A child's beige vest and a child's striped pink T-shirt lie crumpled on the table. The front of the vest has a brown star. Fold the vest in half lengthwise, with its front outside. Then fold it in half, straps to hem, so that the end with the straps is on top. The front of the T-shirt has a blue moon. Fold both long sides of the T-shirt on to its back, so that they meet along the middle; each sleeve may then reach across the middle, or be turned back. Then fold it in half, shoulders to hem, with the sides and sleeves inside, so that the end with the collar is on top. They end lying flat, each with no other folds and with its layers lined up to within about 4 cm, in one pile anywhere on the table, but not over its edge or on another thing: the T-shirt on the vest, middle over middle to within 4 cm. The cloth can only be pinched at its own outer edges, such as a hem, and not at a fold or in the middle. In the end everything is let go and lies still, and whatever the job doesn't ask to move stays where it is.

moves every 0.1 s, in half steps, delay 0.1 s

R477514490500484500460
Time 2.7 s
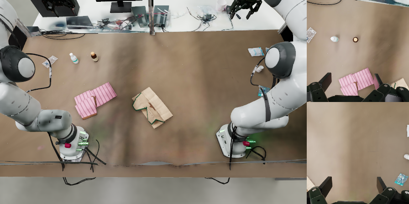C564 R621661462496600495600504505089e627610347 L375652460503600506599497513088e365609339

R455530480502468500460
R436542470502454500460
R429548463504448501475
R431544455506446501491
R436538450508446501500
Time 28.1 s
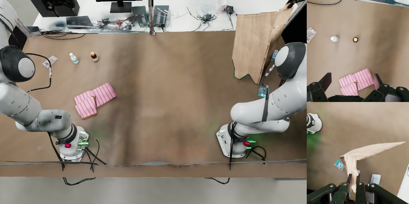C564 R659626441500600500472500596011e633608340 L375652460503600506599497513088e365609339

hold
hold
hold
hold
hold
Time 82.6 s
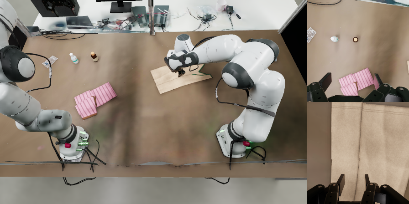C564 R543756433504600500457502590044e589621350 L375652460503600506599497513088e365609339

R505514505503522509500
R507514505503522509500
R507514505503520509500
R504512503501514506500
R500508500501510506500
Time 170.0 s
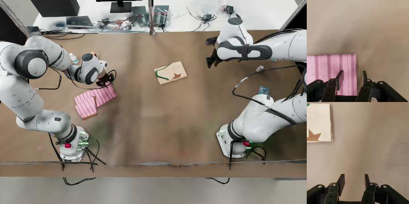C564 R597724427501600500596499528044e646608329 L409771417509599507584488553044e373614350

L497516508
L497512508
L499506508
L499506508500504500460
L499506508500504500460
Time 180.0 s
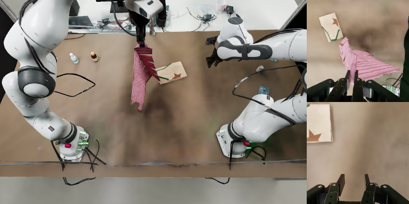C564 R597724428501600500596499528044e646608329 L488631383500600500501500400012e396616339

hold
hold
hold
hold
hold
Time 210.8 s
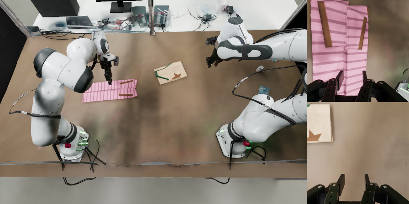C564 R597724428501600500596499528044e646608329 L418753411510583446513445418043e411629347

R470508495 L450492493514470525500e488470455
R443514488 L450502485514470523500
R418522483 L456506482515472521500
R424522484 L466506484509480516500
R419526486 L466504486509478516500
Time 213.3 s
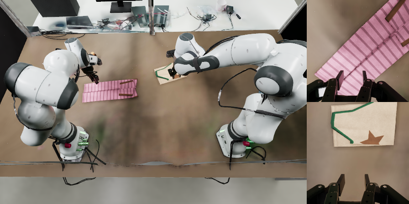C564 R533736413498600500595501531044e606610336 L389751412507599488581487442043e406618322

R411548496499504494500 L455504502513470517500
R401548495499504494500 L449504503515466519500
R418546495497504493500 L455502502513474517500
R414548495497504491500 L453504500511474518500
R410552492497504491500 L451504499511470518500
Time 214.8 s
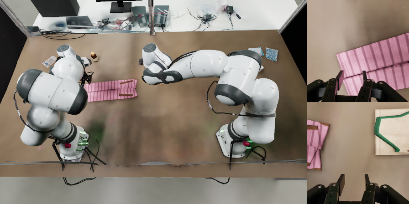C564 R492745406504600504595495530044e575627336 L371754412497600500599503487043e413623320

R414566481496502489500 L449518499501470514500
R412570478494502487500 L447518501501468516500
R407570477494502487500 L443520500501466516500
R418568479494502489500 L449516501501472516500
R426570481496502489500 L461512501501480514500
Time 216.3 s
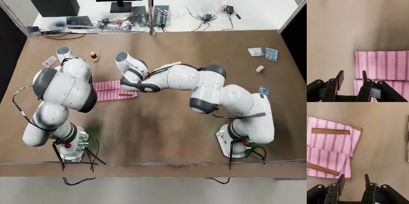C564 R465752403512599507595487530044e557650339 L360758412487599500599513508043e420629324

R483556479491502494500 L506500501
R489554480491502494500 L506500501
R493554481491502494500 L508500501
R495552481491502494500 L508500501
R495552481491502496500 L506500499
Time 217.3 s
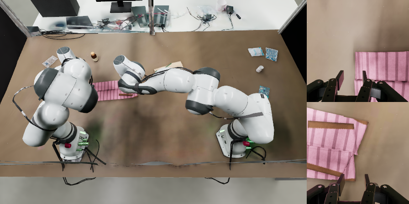C564 R463760400514599503595485529044e554658340 L361758412487599500599513508043e420629324

R502492498
R504490499
R504494499
R506494499
R507494497
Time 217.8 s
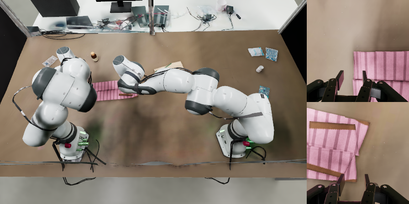C564 R462760400514599504595485529044e554659341 L361758412489599500599511509043e419628325

R505494497
R505496497
R505496497
R505498497
R507498497
R505500497
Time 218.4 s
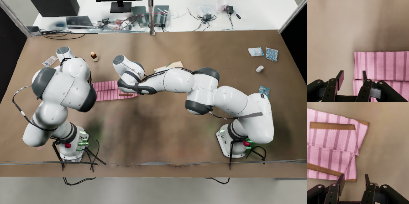C564 R462759400514599503595485529044e554658341 L361758412489599500599511509043e419628325

R505500497
hold
hold
hold
hold
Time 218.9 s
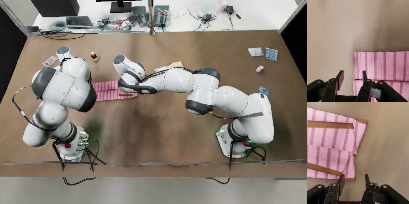C564 R463759400515599503595485529044e554657340 L361758412489599500599511509043e419628325

R497502504
R497502504
R497502504
R499522506502494502481 L494522497
R501536506502490502481 L493540495
R503544507502488500482 L493550493
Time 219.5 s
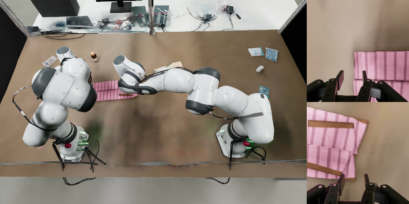C564 R463760400514599503595485529034e554657340 L361758412488599499599512508043e419629325

R503548505502488500500 L499556494
R499546506502490500500 L505550497
R495544507502492500500 L508544501501498494500
R494536509502492500500 L509534504503496494500
R492534509502492500500 L513528508503496494500
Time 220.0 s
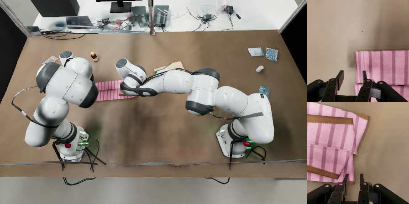C564 R465766399514599503594486530024e554658340 L359767410486599497599514507043e419630331

R490534510502492500500 L514526511503496494500
R490534508502492500500 L514526511503498494500
R490530508502492500500 L512520510505498495500
R490532510502492500500 L510522510505498495500
R490532510500492500500 L510522510505498495500
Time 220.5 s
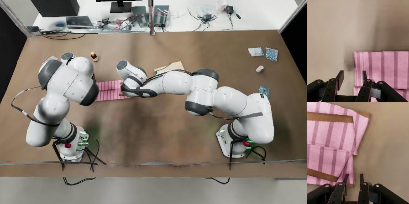C564 R465769399514599504594486530024e553659340 L359769410486599497599514507043e419631334

R490528510500492500500 L513520508503498494500
R488524510500492500500 L513516508503496494500
R486520510502492502500 L512510510503496494500
R486518510502492502476 L512508510505496495460
R486518510500492502476 L513508508505496495460
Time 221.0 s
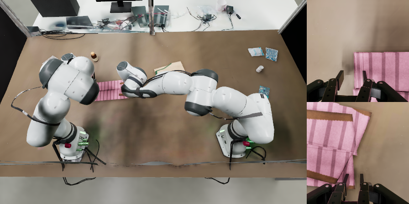C564 R465770399514599504594485530024e553660340 L359771410486599497599514507042e419631336

R488518508500494500478 L513508508505496495460
R490516508500494500489 L507508505503498496474
R488512508500496500489 L506508499501500496489
R490512508500498500489 L506506499500500498489
R493512505 L506506499500500498489
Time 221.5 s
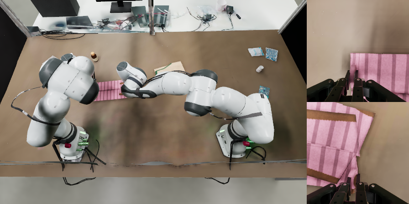C564 R464771400514599505593485533012e553661340 L359771411488599499599512508012e419631336

R495512505 L506506499
R497512504 L506506499
R500512502 L506506499
R502510500 L506506499
R502510500 L506506499
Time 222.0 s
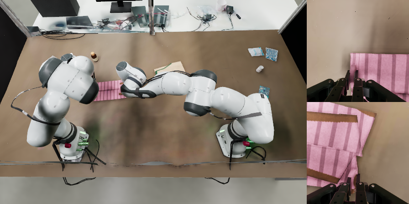C564 R463771400513599505593486533012e553662341 L359771412488599499599512508012e419631335

R502510500 L506506499
R502510500 L506506499
R502510500 L506506499
R504510501 L506506499
R504510499 L506506499
R504510499 L506506499
R504510499 L506506499
R504510499 L506506499
R504510499 L506506499
R504510499 L506506499
R504510499 L506506499
R504510499 L506506499
R502464502497500506490 L520460500499498494490
R501420506496500509490 L535416500500498490490
R505376509493500515490 L551374501500498486490
R510340510493500517490 L562354497499496484490
R518362499492500513490 L546396484498496489490
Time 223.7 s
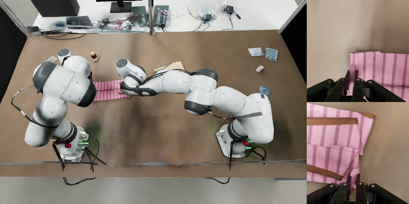C564 R461765403509600505593490534012e554660341 L364760415493600501600506507012e418628329

R529404487493502507490 L523444476497496495490
R534448478492502501490 L503482474495496503490
R533478473494502497490 L491496472493496505490
R529486475494500497490 L490496476493496505490
R525484476 L491494480495496505490
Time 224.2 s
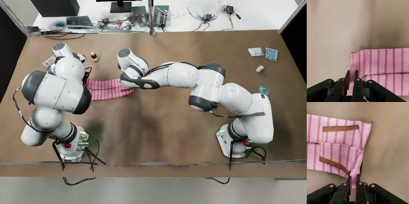C564 R461753405503600503594496534012e557651341 L369751414499600502600501507012e416625320

R522480480 L495494485497496504490
R521480483 L498494489
R520488489 L499496494
R515498495
R508504499
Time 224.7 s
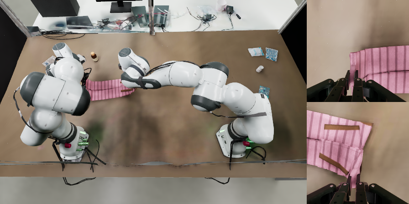C564 R463749402503600501594496535012e559647340 L368750412497600500600503509012e415624318

R502508502
R497508506
R495506505
R493504507
R493504507
R493504507
R493504507
R493504507
R493504507
R493504507
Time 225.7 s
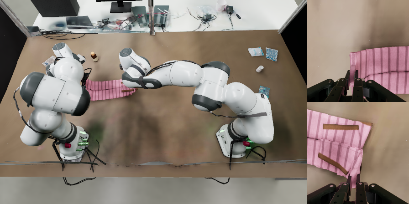C564 R464750402504600501594496534012e560646340 L368750412497600500600503509012e415624318

R495502507
R497502506
R501500504
R502498502
hold
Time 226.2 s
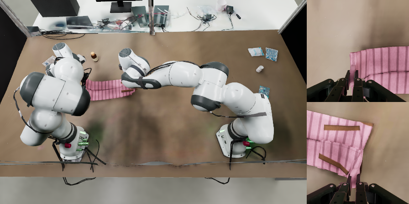C564 R463751402504600501594496535012e559647340 L368750412497600500600503509012e415624318

hold
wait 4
R521462510500500502490 L531464508499500496490
R539426521497500506490 L558428514499498492490
R575404536497498506490 L593406525501498492490
R607394537495494505490 L616402533503496492490
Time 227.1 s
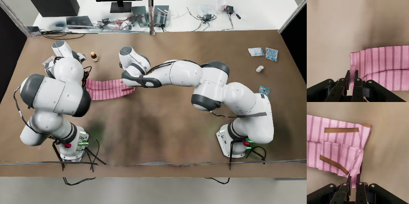C564 R464747406503600503594497534012e561645341 L372745413500600499599500510012e416625316

R625410528493494503490 L615424529503496496490
R627432517494494501490 L601444524502496498490
R620450509496494499490 L588458522500496498490e494498479
R590472498498494500490 L558472516e490492490
R583480501498494500490 L560478517501496496490
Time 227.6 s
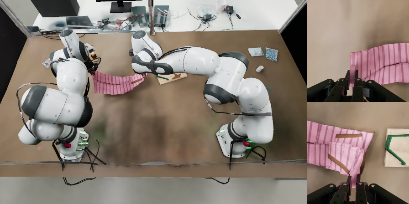C564 R483732415501600500593499536012e572632341 L393732419503600501599497512012e418627307

R584482509500492502490 L569482520501494494490
R594480519502492502490 L583482523499494494490
R577480514502494502490 L572488519499496494490
R583480513500494502490 L578490520499496494490
R585482513500494502490 L581492523501496492490
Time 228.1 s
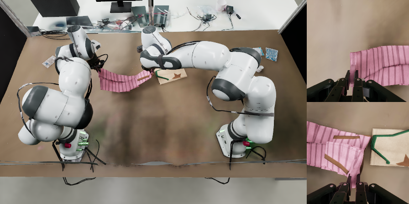C564 R495730420502600500593498538012e578626341 L404729422503600501599497514012e419628306

R594484519502492502490 L590492528502494490490e484484520
R577486512501494504490 L575492524500496490490e482482519
R581488510501494504490 L580494529500496488490
R585490511501492504490 L586496532500494486490
R595492517502492502490 L597496536501494484490
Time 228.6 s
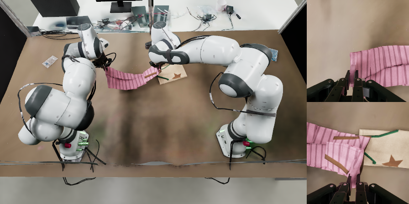C564 R507728426502600500592498539012e584622342 L415728424502600502599498515012e420629307

R576494509502492502490 L582496531501494484490
R577494510501494504490 L588494532501494482490
R579492510501492504490 L594492533501494482490
R591494516501492504490 L605492537501494482490
R576492509501492504490 L590490532501494482490
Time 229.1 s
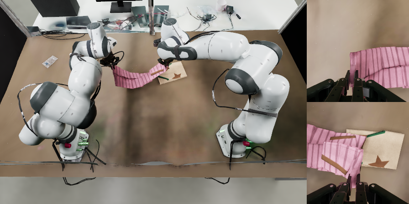C564 R523728433502600500591498542012e590618343 L429729428503600502598496518012e422630310

R577492510501494504490 L592488533501494482490e485484538
R581492510502492502490 L595486535501494482490
R591492514502492502490 L605484537502492480490
R572494507501492504490 L590482532502494480490
R574494509501494504490 L591480535502494480490
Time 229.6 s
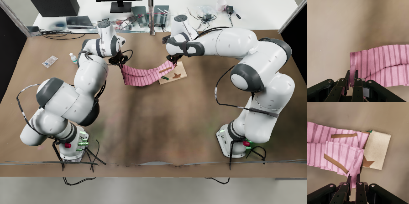C564 R535728438503600500590498544012e595616344 L441731432505600502598495520012e423632314

R576494509501492504490 L595478535501494482490
R585494515501492504490 L607478539503492482490
R568494508501492504490 L588478532503494484490
R572492509501492504490 L589478534503494484490
R575492511503492505490 L591478537503494484490
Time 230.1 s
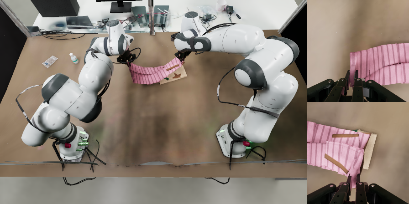C564 R549728444502600499589498545012e599615346 L455731435509600502597491522012e425634319

R585494515503492505490 L602478543505492485490
R568494508503494505490 L584478539504494489490
R572498509501494504490 L588482540504494489490
R574500509501492504490 L594484543504494489490
R581502514502492502490 L604484545506494487490
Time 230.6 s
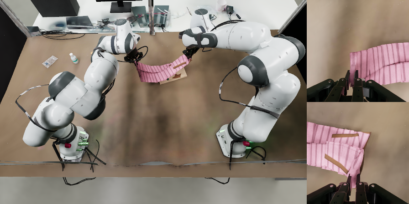C564 R563728450502600499588498547012e603614347 L469732438512599502596487524012e428638324

R563502509501492504490 L586480542506494489490
R565506512503494505490 L588480542506494489490
R567510514503492505490 L594482543504494487490
R576516518503492505490 L606482545505494485490
R557514510501494504490 L586478540504494487490
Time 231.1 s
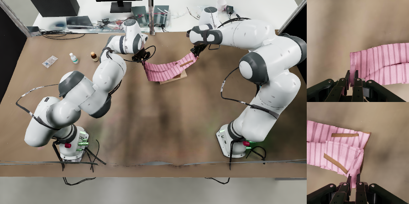C564 R576729455503600500587498550012e605614349 L480735442513599503596486526012e431644328

R559518512501496504490 L588480542506494487490
R560524519501496504490 L594482543507494485490
R567532524501494504490 L606482543507494485490
R553530522501496506490 L590476540507494485490
R553546524501496504490 L586486540507496485490
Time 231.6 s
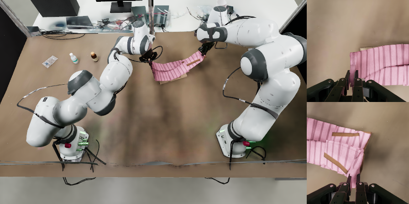C564 R591731459503600499585498553012e607615352 L494740446515599504595484528012e435652335

R550556525 L582492539507496485490
R556568528 L584500539507494485490
R547586523 L569510537507494485490
R535598518 L555518534509496485490
R524606512 L541524532509496485490
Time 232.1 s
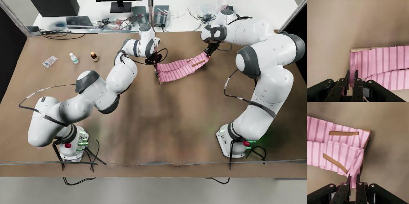C564 R602741463502600499585499553012e605618358 L501751448515599503594484530012e437660340

R511584508 L536502529509498485490
R508580503 L532498526509498485490
R506574503 L532492526509500483490
R504568503503498505490 L530490524509500483490
R506562503503498505490 L528488523509502483490
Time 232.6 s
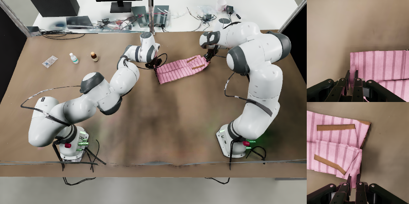C564 R604756464503600499584499554012e601624365 L500763448515599504594485532012e438666341

R506556503 L528484523509502483490
R504546503 L529476521509502483490
R500538502 L529470521509502485490
R497532504 L529466521509502485490
R497528504 L531464520509502483490
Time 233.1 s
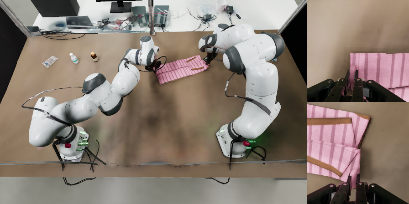C564 R605764464502600499584499554012e599628369 L499768448515599504594485532012e439669342

R499528504 L531468520509502483490
R499528504 L529472519509502485490
R499526504 L527474517509500485490
R499522506 L529472517509500485490
R497516506 L529470517509502485490
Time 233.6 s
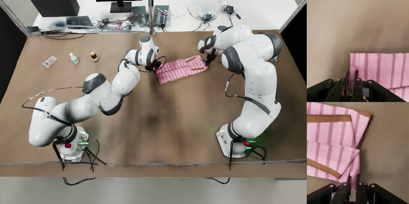C564 R606767464502600499584499554012e599629370 L499769449516599504593484532012e438669342

R497512506 L528470515508502487490
R497508506 L528470515508502487490
R497508504 L528470515508502487490
R497508504 L528470515508502487490
R498508502 L524470512506500489490
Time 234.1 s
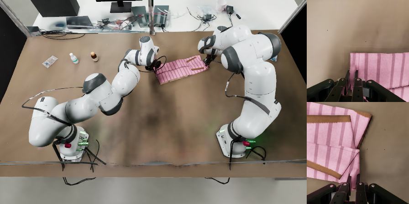C564 R606768465502600499584499554012e599630371 L500769450517598505593482531012e439669342

R500506500 L517472507504500491490
R500504498 L511476504503500494490
L506478499
L505482497
L501486494
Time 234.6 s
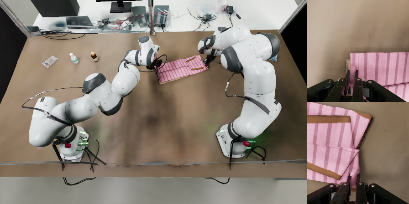C564 R605769465501600500584499554012e598630371 L503767452521597508593477530012e438669342

R499498496 L499492496
R499498496 L495498495
R499498496 L492502497
L494502497
L496502499
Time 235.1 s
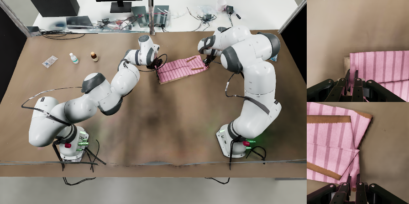C564 R606769465501600500584499554012e598630371 L503765451522597508592477530012e438668342

hold
hold
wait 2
L498498500500500500520
L498500500500500500520
L500500500500500500520
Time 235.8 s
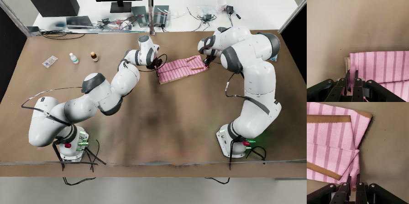C564 R606769465501600500584499554012e598630371 L503765451522597508592477530022e438668341

L500500498500500500509
hold
hold
hold
hold
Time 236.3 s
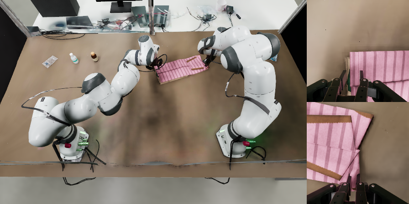C564 R605769465501600500584499554012e598630371 L503765451522597508592477530031e438668341

hold
hold
hold
L492470499500500500512
L486442498500502502512
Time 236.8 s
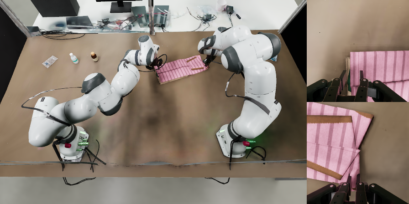C564 R605768465500600500584500554012e599630371 L503765451522597508592477530032e438666341

L479416492498502502511
L481430491
R496472499494502497490 L458444482497504506500
R489442496489504494490 L435464476499506508500
R483416491483508491490 L415472473498508512500
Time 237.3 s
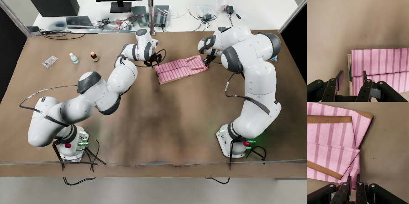C564 R605768464501600500584500554012e599629370 L500753450522597507593477529043e437660338

R485422493483508491490 L429482475498506510500
R483418493484510489490 L426480471498508510500
R485420491484510487490 L422478470498510510500
R483414491483512483490 L412476468498510512500
R489432494487510483490 L432480474498508510500
